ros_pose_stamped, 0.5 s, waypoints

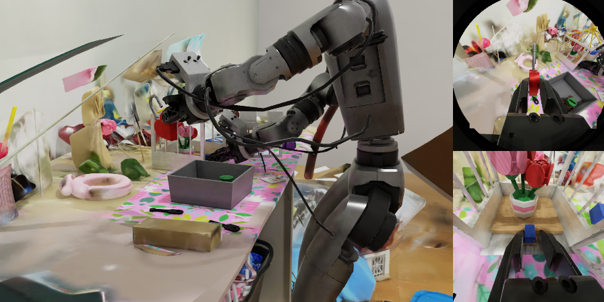R 318 -39 19, 90 -11 -41, -10 -99 4, 26. L 284 314 186, 77 -49 -42, -54 -84 0, 16. Camera -66 1226 368, 26 -94 -24, -96 -26 0
right_pose: {position: {x: 0.3180, y: -0.0393, z: 0.0190}, orientation: {x: 0.840, y: -0.032, z: 0.540, w: 0.042}}
right_gripper: {position: 0.0264}
left_pose: {position: {x: 0.2839, y: 0.3144, z: 0.1858}, orientation: {x: 0.810, y: -0.236, z: 0.516, w: 0.149}}
left_gripper: {position: 0.0159}

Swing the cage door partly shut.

right_pose: {position: {x: 0.3062, y: -0.0342, z: 0.0290}, orientation: {x: 0.842, y: -0.028, z: 0.538, w: 0.033}}
right_gripper: {position: 0.0276}
left_pose: {position: {x: 0.2839, y: 0.3144, z: 0.1857}, orientation: {x: 0.810, y: -0.235, z: 0.517, w: 0.150}}
left_gripper: {position: 0.0000}
